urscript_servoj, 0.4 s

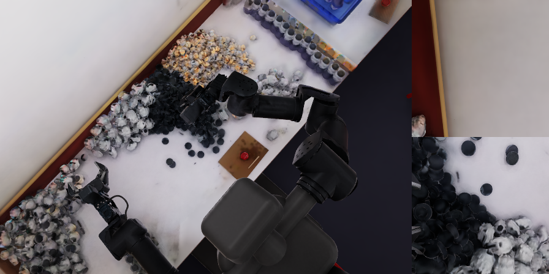R joints -9 -40 29 -108 28 26 62, 443 -188 138, 29 39 -87, 95 -2 31, 43. L joints 1 11 -4 -91 8 13 -5, 567 238 168, 96 -13 -24, -15 -99 -3, 107. Camera 175 7 1433, 11 -12 -99, -74 -67 0
servoj([-0.1551, -0.6900, 0.5071, -1.8840, 0.4928, 0.4538, 1.0819]) # right
rq_move(153) # right
servoj([0.0123, 0.1979, -0.0699, -1.5962, 0.1425, 0.2266, -0.0832]) # left
rq_move(0) # left

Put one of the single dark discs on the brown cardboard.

servoj([-0.2592, -0.6980, 0.6987, -1.8685, 0.6167, 0.3316, 1.1916]) # right
rq_move(155) # right
